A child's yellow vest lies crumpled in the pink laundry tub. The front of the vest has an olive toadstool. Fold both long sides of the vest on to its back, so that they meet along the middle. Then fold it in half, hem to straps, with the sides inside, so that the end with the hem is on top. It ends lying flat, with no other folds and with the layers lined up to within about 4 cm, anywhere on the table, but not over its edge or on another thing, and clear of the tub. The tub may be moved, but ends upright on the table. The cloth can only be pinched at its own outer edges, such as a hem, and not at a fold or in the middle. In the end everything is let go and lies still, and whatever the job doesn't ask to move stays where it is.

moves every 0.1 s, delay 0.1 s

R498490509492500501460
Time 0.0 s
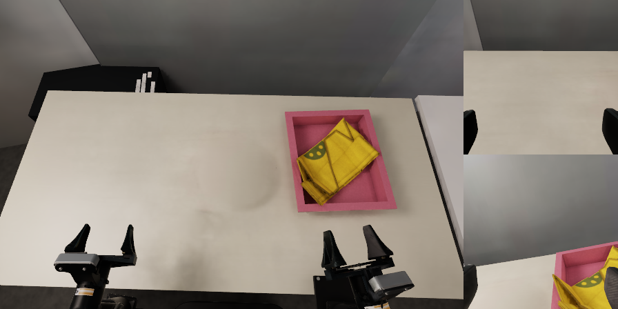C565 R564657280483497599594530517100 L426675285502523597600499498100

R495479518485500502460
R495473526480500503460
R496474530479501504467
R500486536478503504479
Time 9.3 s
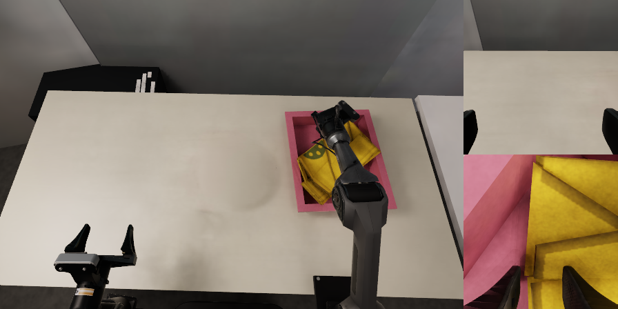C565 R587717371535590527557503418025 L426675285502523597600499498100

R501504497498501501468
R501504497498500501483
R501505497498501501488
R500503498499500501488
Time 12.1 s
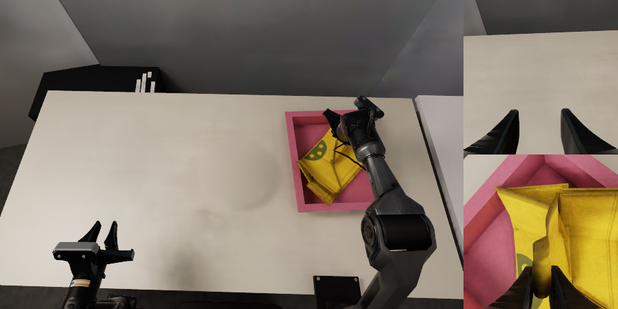C565 R584684354523589539567514427012 L425674287499537593600505499033

R496452486512491501490 L498500502495500502500
R495447482513490501490 L497500503495500502500
R496454488512492501490 L498500502496500502500
R496454487512492501490 L498500502496500501500
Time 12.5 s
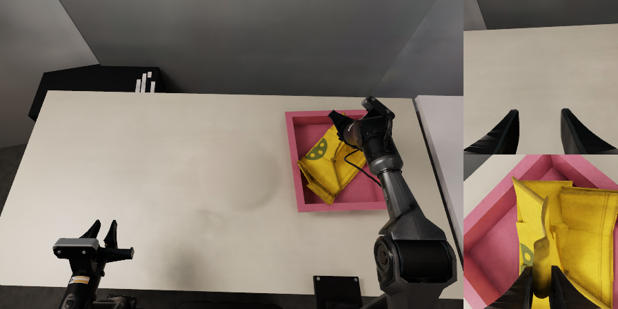C565 R582674348517587546572521434012 L424674287498541591600506499033

R496452484512492501490 L497500502496500502500
R496448481513491500490 L497500503495500502500
R497454486512492500490 L498500503496500502500
R496453487512492500490 L498500503496500501500
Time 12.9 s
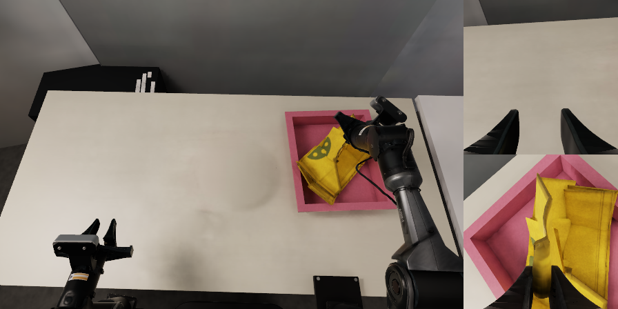C565 R581664342511584553576528441012 L424674288497544590600508499033

R494450487512492500490 L498500503495500501500
R492446484513491500490 L498500503495500501500
R494454487511493500490 L499500503496500500500
R494452490513491494490 L499500504495501500500
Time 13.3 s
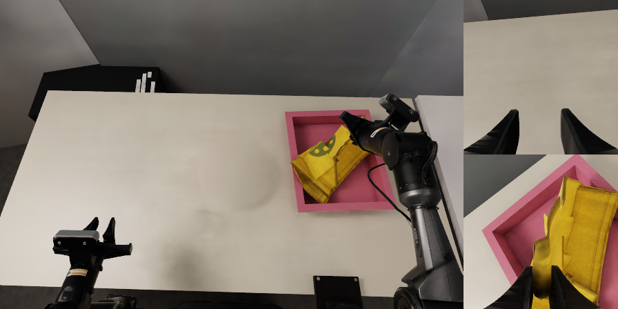C565 R579653338504580560579534449012 L423674289496548588600510499033

R492447493515489489490 L499500505494501500500
R493452495514491489490 L499500504495501500500
R491447498516490487490 L499501504495501500500
R490443499517489485490 L499501504494501500500
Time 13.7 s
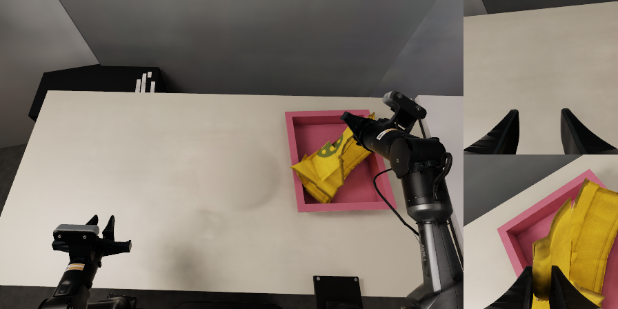C565 R577645336504575565586531459012 L423674290496552585599511498033

R491448500516490487490 L500500504495501500500
R490443501517490486490 L499500504495501500500
R488439502518489485490 L499501505494501500500
R491444501517490487490 L499501505495501500500
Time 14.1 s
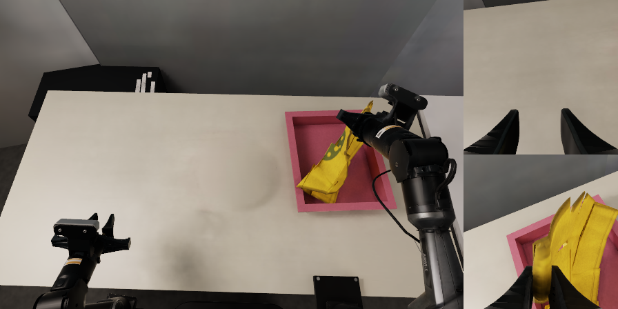C565 R573635338506569573593523471012 L422674291496557582599512496033

R490442499518490487490 L499501505494502499500
R488438499519489486490 L499500506494502499500
R490443499518491488490 L500500505495502499500
R489439499519490487490 L500500506495502499500
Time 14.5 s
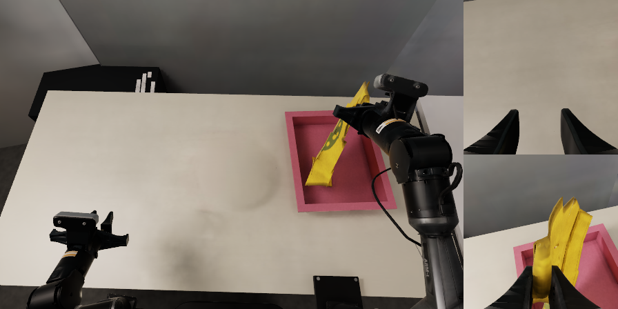C565 R569624339504560580598513484012 L421674293498562579599512494033

R487435499520489486490 L499501506494502499500
R490440499518490488490 L499500505495501499500
R487439498519489487490 L499500506495502499500
R484438499520488486490 L499501507494502499500
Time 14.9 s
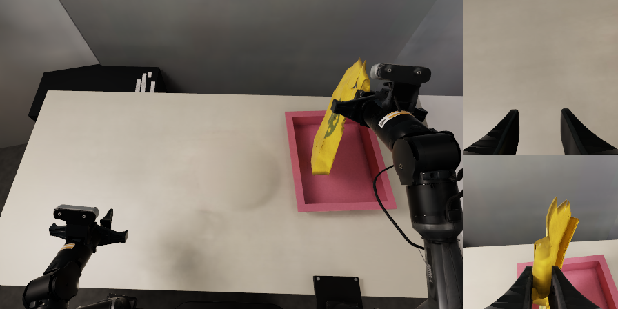C565 R566614340503552585600504495012 L421674295499565576599511492033

R486448499518491489490 L499501505495502499500
R481447499519490488490 L499501506495502498500
R477445499520489486490 L498500507494502498500
R483451498517492488490 L500500506495502498500
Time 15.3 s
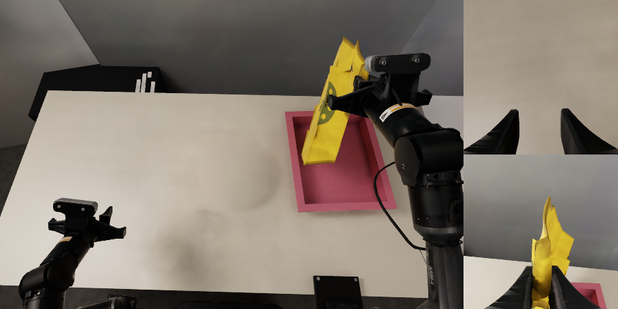C565 R560605341498543590599492506012 L420675297500570572599511489033

R479450497517494487490 L500500506496502498500
R474449497517496485490 L499501507495503498500
R474452496516497486490 L499501507495503498500
R472455495516497486490 L499500507495503498500
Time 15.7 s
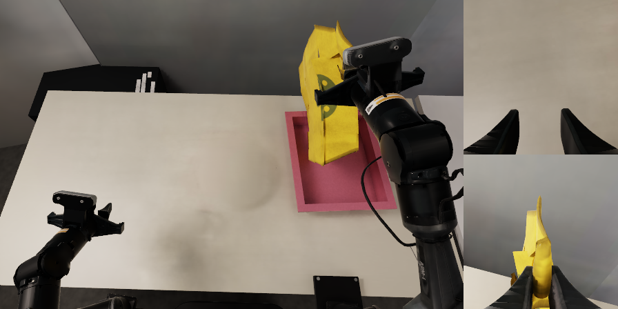C565 R551596343497534594596475512012 L419674299503573568599509486033

R469456495516497486490 L499500507495503498500
R472458495516497488490 L499501506496502498500
R470458495516497488490 L499501507496503497500
R468457495517497487490 L498501508496503496500
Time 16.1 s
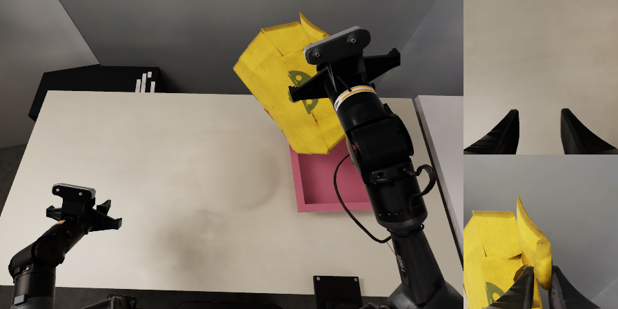C565 R539590346498525597589457513012 L418675301505577564598507483033

R471458494516497489490 L499500508496503497500
R471458493516496488490 L499500509496503497500
R473459493516496488490 L499501508496503497500
R475460492516497489490 L499501507496503497500
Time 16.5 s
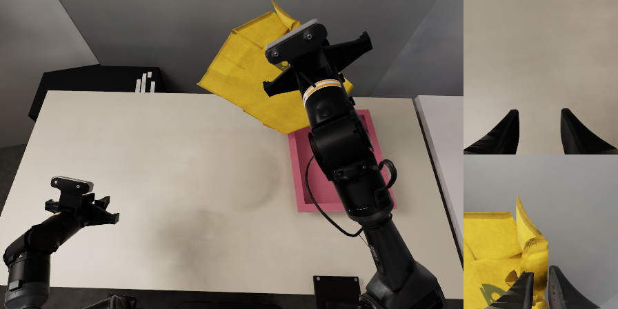C565 R529585347497517598583445512012 L417675303508579561598505480033

R484464491514498493490 L500501505497503497500
R488466490513498495490 L501500504498502497500
R491466490512497495490 L501500504498502497500
R492465489512497496490 L501501504498502497500
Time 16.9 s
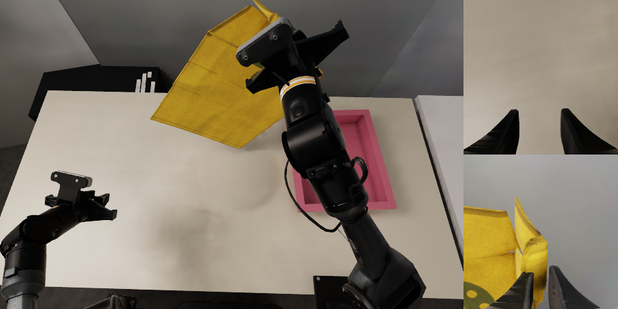C565 R521583349495511599577437511012 L417675305511581558597503478033

R493466489512497496490 L501501504498502498500
R495468489512498498490 L501500504498502498500
R495468488512498498490 L501500503
R495467488512497498490 L501500503
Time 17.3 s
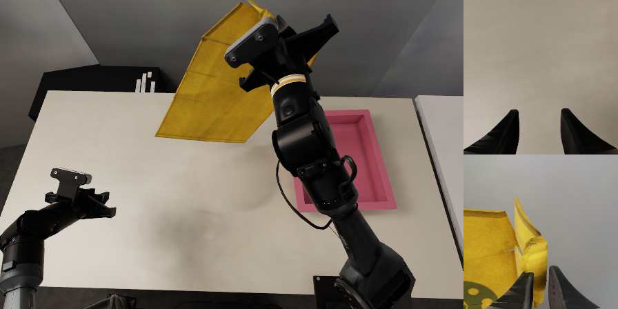C565 R518581349495508599573432510012 L416675306513581557597502476033

R495466488512497499490 L501500502
R496466488511497499490 L501500502499501498500
R498468487510497500490 L502500502
R501470487509498501490 L502500501
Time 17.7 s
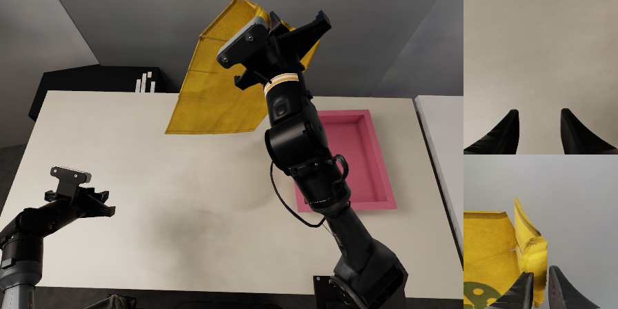C565 R516580350493506600570429509012 L416675307513582556597501475033

R503471487509498502490 L502500501
R503472486508498502490 L502500501
R503472486508498502490
R503472487508498502490
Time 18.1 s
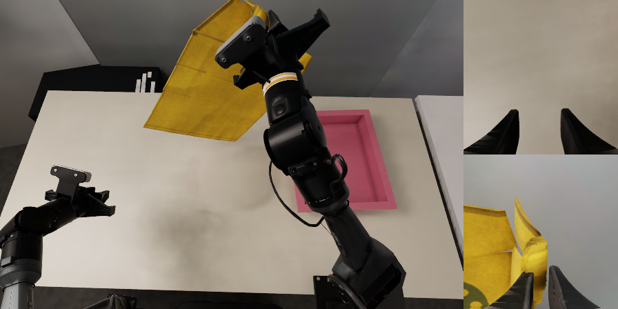C565 R515579349493504600570429508012 L417675307514582556597500475033

R504474488508498502490
R504480490506499502490
R503488493503500501490
R501497498
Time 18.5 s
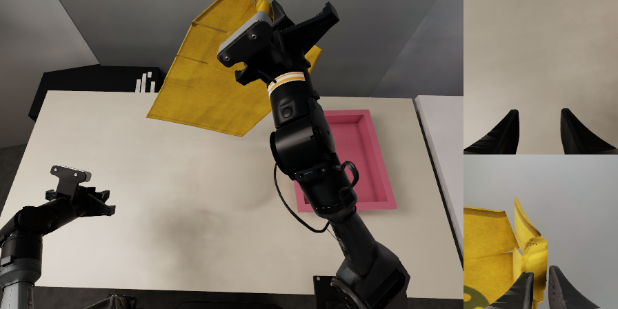C565 R516571346491497600571430504012 L417675307515582556597500475033

R499503501
R500505503
R499506503
R499506503
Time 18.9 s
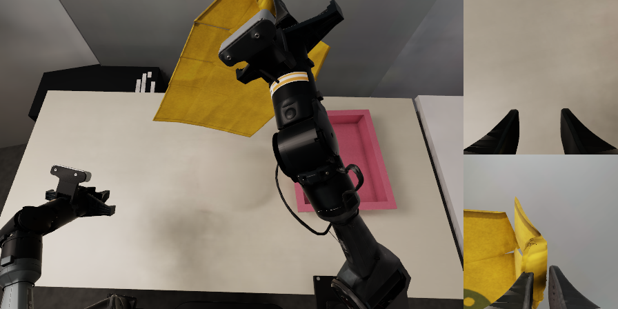C565 R516571346492497600571430504012 L417675307515582556597500475033

R499505502
R499503501
R499502501
hold
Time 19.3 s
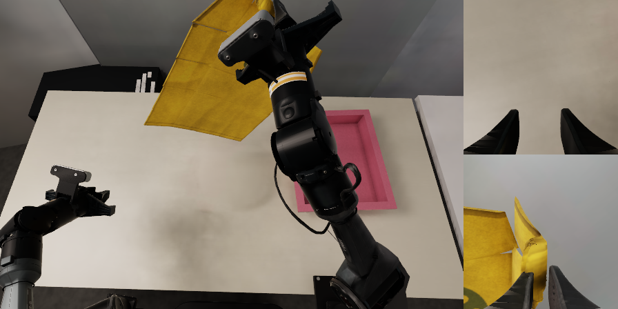C565 R516572346492498600571430504012 L417675307515582556597500475033

hold
hold
hold
hold
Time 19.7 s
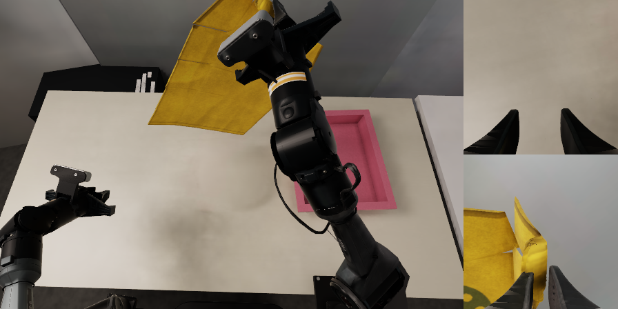C565 R516572346492498600571430505012 L417675307515582556597500475033

hold
hold
hold
hold
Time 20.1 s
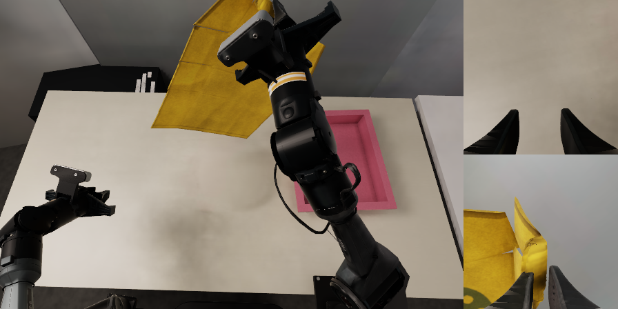C565 R516572346492498600571430505012 L417675307515582556597500475033

hold
hold
hold
hold
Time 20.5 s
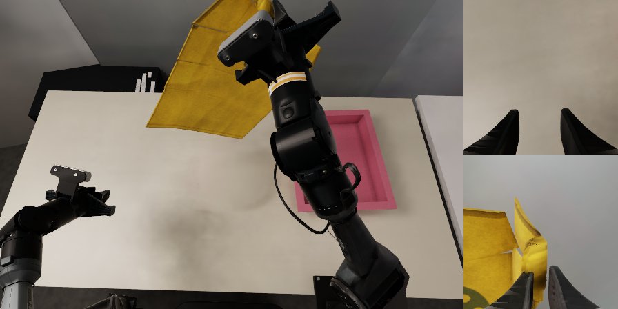C565 R516572346492498600571430505012 L417675307515582556597500475033

hold
hold
hold
hold
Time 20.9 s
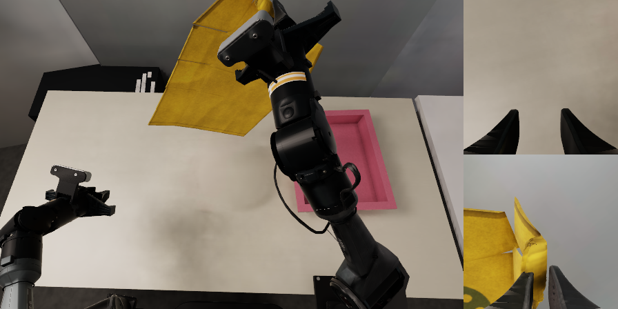C565 R516572346492498600571430505012 L417675307515582556597500475033

hold
hold
hold
hold
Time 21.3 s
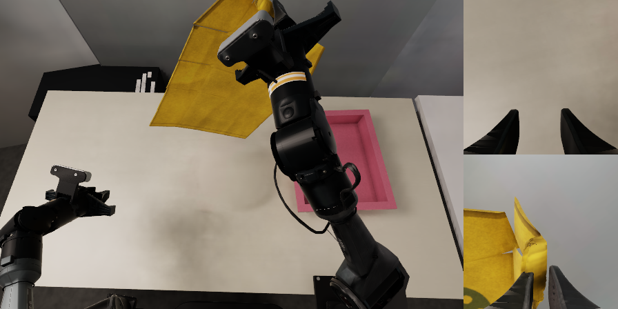C565 R516572346492498600571430505012 L417675307515582556597500475033

hold
hold
hold
hold
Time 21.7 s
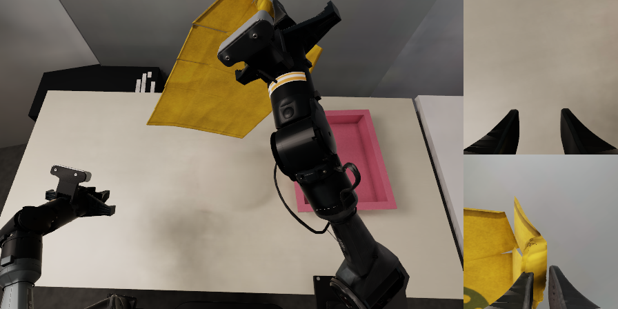C565 R516572346492498600571430505012 L417675307515582556597500475033

hold
hold
hold
hold
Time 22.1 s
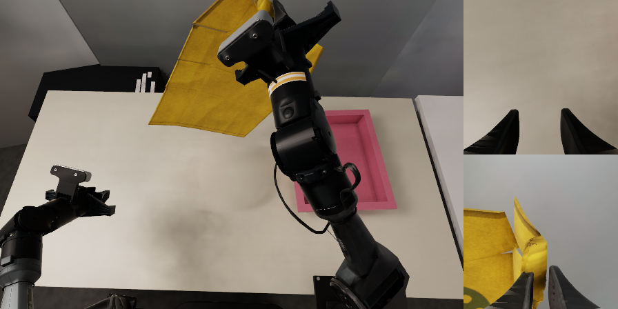C565 R516572346492498600571430505012 L417675307515582556597500475033

hold
hold
hold
hold
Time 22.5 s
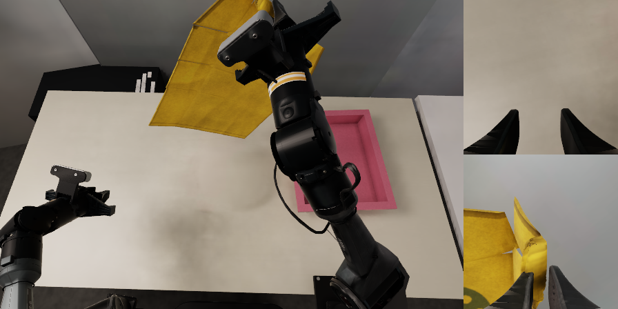C565 R516572346492498600571430505012 L417675307515582556597500475033

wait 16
R500515498
R499530497
R498537495
R498520493504498502490
R495513483501496501490
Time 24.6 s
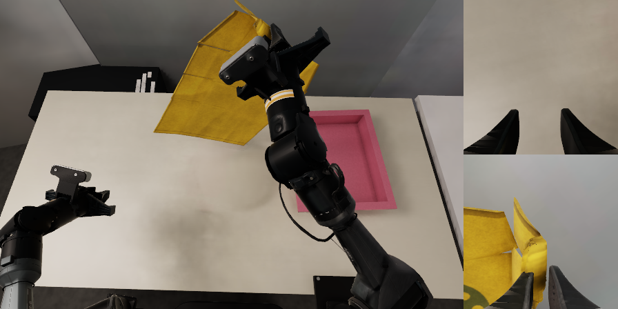C565 R517587347494502600570429506012 L417675307515582556597500475033

R492512473498494499490
R491517466495493498490
R492512473497495499490
R492514473495495498490
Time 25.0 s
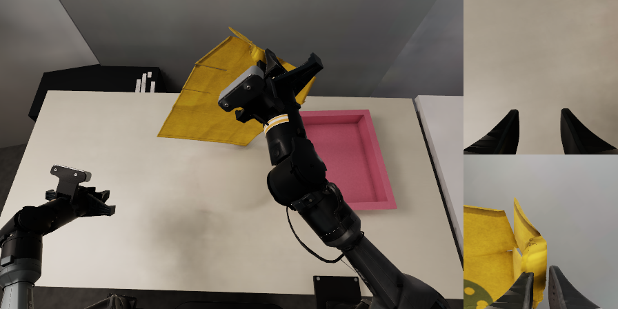C565 R514593339487507599567427514012 L417675307515582556597500475033

R492518471494495498490
R492522466492495496490
R494516473494497498490
R494517473493496497490
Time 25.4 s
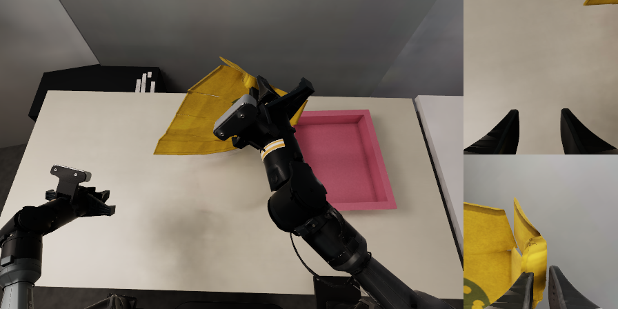C565 R511601330482516597563426524012 L417675307515582556597500475033

R493520471493496497490
R492524466491495496490
R494518474494496497490
R495518474493496497490
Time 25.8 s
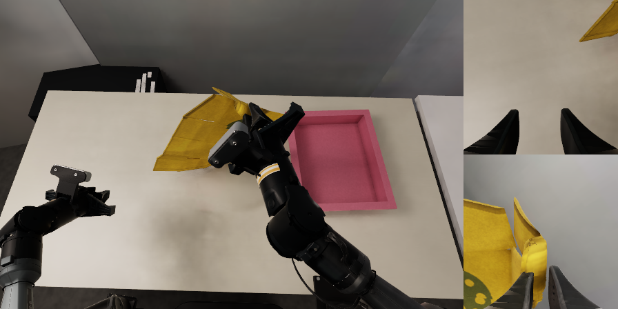C565 R508608321479525594559426533012 L417675307515582556597500475033

R494521471493496496490
R493525466491496495490
R494518474493496497490
R495519475493496497490
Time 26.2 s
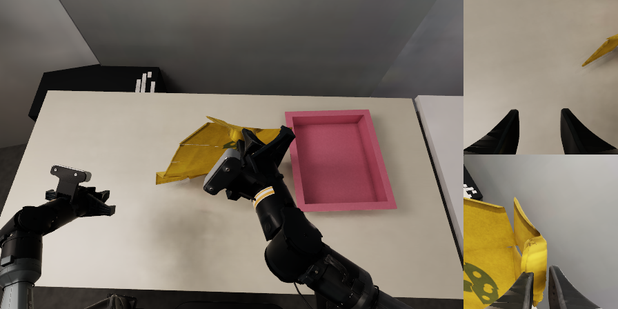C565 R505616312475535590553427543012 L417675307515582556597500475033

R493522472492496496490
R492527468491495495490
R494520475493496496490
R492522478491495495490
